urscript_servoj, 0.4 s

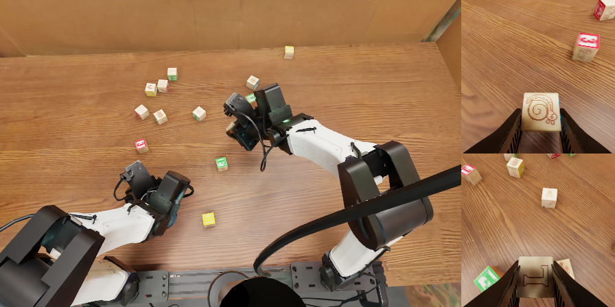R joints 22 101 58 -9 -22 -21, 383 -29 100, 41 56 -72, 79 -62 -3, 29. L joints -32 85 18 2 -51 -54, 259 237 40, 64 50 -58, 58 -81 -7, 30. Camera -16 5 815, 42 -3 -91, -5 -100 1
servoj([0.3818, 1.7583, 1.0160, -0.1612, -0.3772, -0.3729]) # right
rq_move(179) # right
servoj([-0.5670, 1.4761, 0.3071, 0.0336, -0.8976, -0.9377]) # left
rq_move(176) # left

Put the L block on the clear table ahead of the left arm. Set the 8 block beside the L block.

servoj([0.4417, 1.7791, 1.0383, -0.1500, -0.3467, -0.3350]) # right
rq_move(255) # right
servoj([-0.2672, 1.1724, 0.4486, -0.3441, -0.5617, -0.9173]) # left
rq_move(255) # left
